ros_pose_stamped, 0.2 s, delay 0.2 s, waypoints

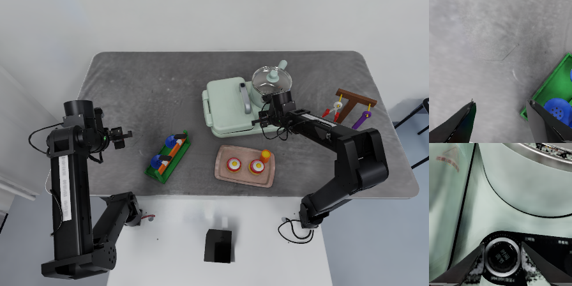R 379 -184 76, 59 18 -79, 27 -96 -2, 33. L 181 341 221, 49 11 -86, 23 -97 1, 46. Camera -177 5 860, 49 2 -87, 2 -100 -1
right_pose: {position: {x: 0.3788, y: -0.1840, z: 0.0755}, orientation: {x: -0.937, y: -0.125, z: -0.322, w: 0.052}}
right_gripper: {position: 0.0333}
left_pose: {position: {x: 0.1806, y: 0.3412, z: 0.2206}, orientation: {x: -0.959, y: -0.112, z: -0.259, w: 0.027}}
left_gripper: {position: 0.0461}

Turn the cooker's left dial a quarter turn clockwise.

right_pose: {position: {x: 0.3775, y: -0.1845, z: 0.0757}, orientation: {x: -0.936, y: -0.133, z: -0.323, w: 0.047}}
right_gripper: {position: 0.0466}
left_pose: {position: {x: 0.1810, y: 0.3408, z: 0.2202}, orientation: {x: -0.958, y: -0.112, z: -0.264, w: 0.024}}
left_gripper: {position: 0.0460}
